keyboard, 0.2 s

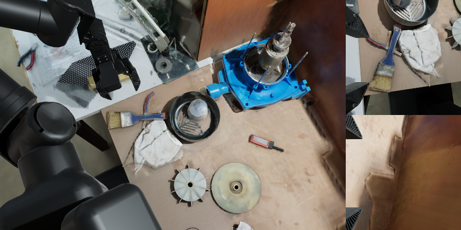R 426 881 -184, 61 58 54, 66 1 -75, 108. L -154 941 321, 17 94 -31, -94 6 -33, 80. Camera 1064, 0 97 26, 100 0 0

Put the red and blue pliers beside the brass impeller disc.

L> a28 f2 w10 i2 e3 j1
